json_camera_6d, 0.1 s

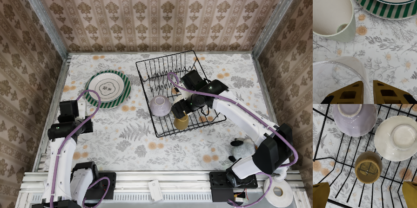R 123 15 915, -24 23 94, 83 -46 32, 80. L -307 85 915, -7 -2 100, 99 -13 6, 5. Camera 992, 0 -49 -87
{"right": {"position": [0.123, 0.015, 0.915], "rotation": [-0.503, -0.860, 0.082, 0.830, -0.455, 0.322], "gripper": 0.080}, "left": {"position": [-0.307, 0.085, 0.915], "rotation": [-0.124, -0.992, -0.024, 0.990, -0.126, 0.065], "gripper": 0.005}}

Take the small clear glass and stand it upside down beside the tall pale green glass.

{"right": {"position": [0.126, 0.037, 0.942], "rotation": [-0.478, -0.835, 0.273, 0.872, -0.414, 0.261], "gripper": 0.080}, "left": {"position": [-0.318, 0.108, 0.953], "rotation": [0.005, -1.000, 0.016, 0.993, 0.007, 0.117], "gripper": 0.000}}
